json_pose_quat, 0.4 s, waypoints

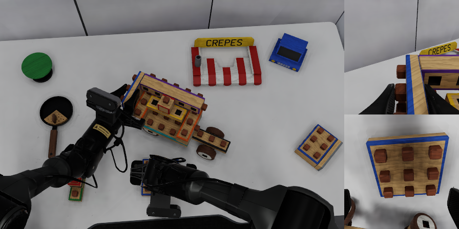R 243 -8 74, 24 -3 -97, 14 99 0, 99. L 433 64 156, 85 -46 -25, -48 -88 0, 27. Camera 24 -13 940, 40 -2 -92, -6 -100 0
{"right": {"position": [0.243, -0.008, 0.074], "rotation": [0.122, 0.068, 0.990, -0.006], "gripper": 0.099}, "left": {"position": [0.433, 0.064, 0.156], "rotation": [0.151, 0.768, -0.195, 0.591], "gripper": 0.027}}

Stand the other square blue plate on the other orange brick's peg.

{"right": {"position": [0.243, 0.003, 0.061], "rotation": [0.128, 0.038, 0.991, -0.006]}, "left": {"position": [0.433, 0.064, 0.157], "rotation": [0.151, 0.767, -0.195, 0.592], "gripper": 0.000}}
